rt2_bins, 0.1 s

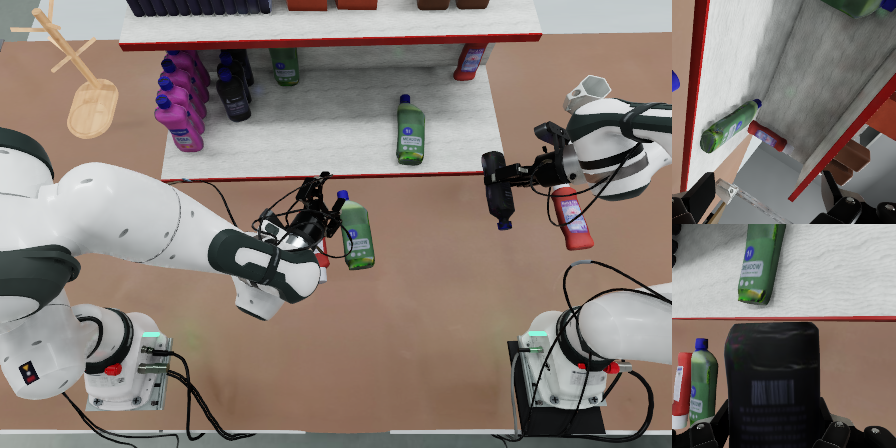R 360 -377 155, 16 61 -78, 15 -79 -59, 71. L 337 19 191, 88 -46 -15, 35 40 85, 88. Camera -94 15 1044, 36 0 -93, 0 -100 0

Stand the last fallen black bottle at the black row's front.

0 129 139 129 135 128 131 166 125 119 130 129 126 123 0
